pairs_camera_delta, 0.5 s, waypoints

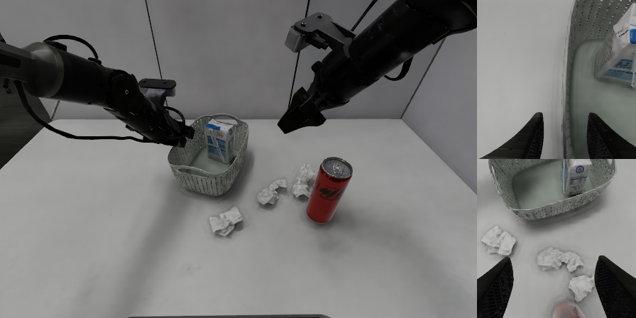R 93 -73 384, -48 38 79, 58 -54 61, 60. L -148 -43 546, 18 29 94, 96 14 -23, 31. Camera 441, 1 -74 -68

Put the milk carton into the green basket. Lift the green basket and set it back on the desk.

R: position x=+0 y=+1 z=+0 rotation rx=-0.5 ry=+0.6 rz=-0.3 grip=+1 | L: position x=-16 y=-5 z=-59 rotation rx=-0.9 ry=+0.1 rz=+0.6 grip=+1
